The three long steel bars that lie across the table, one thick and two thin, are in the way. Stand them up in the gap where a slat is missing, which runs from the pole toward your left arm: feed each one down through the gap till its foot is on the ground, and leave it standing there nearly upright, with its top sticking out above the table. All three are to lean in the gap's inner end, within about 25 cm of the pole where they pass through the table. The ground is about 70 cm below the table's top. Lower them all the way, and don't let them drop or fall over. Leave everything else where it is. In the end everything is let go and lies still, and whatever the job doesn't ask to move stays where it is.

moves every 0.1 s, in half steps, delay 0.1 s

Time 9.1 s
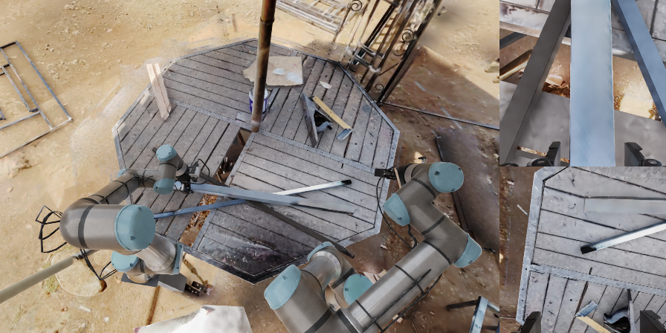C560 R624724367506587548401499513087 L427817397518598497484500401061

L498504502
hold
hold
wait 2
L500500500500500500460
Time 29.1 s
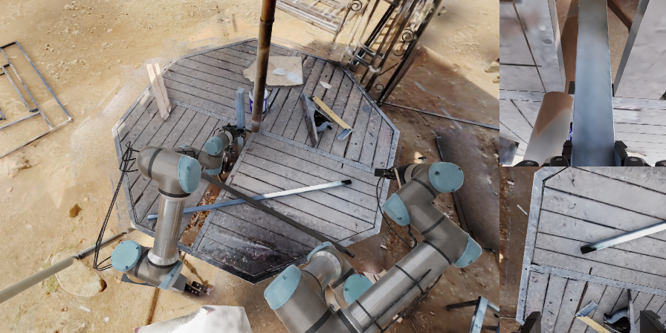C560 R624724367506587548401499513087 L485804482536553576408506539038

L500494502
hold
hold
hold
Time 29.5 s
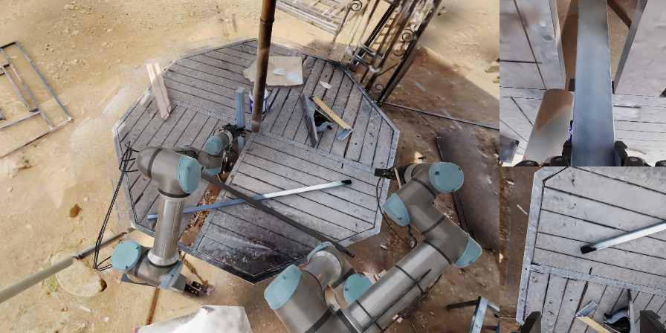C560 R624724367506587548401499513087 L486803483536553577408506539038

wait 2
L500514502
L500526506
L501536508
L499546512
L499550512498500498490
L499542510
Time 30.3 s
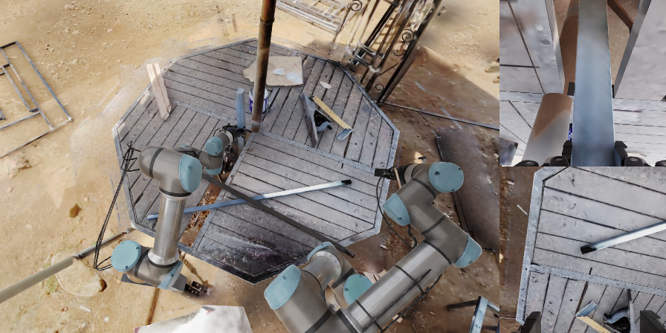C560 R624724367506587548401499513087 L486806484536553577408506539038

L501534516
L504524522496500500490
L504516526
L504516528494500500490
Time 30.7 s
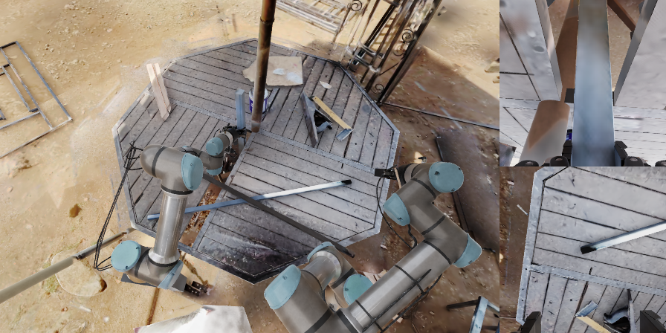C560 R624724367506587548401499513087 L486809486537553577408507539038

L504516526492500503490
L502516524492500503490
L502516522492500503490
L502516520494500502490
